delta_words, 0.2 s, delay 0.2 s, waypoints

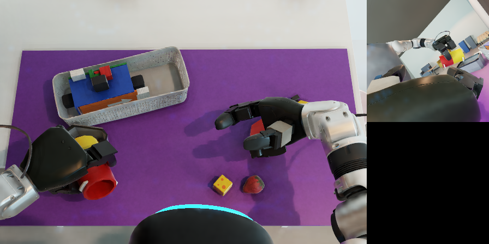R 70 716 267, -88 -34 -33, -47 60 65, 70, tips -33 40 137, -36 122 128, -56 41 57. L -157 751 206, 33 94 5, 78 -30 55, 54, tips 7 52 133, 7 116 137, 44 42 57. Camera 855, -1 93 37, 100 1 0

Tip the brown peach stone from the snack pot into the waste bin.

R right 0 tipnear 1 open 5t500500500i500499500 L left 14 up 17 away 20 tipnear 25 ccw 1 tipright 14 close 44i500500500m500500500
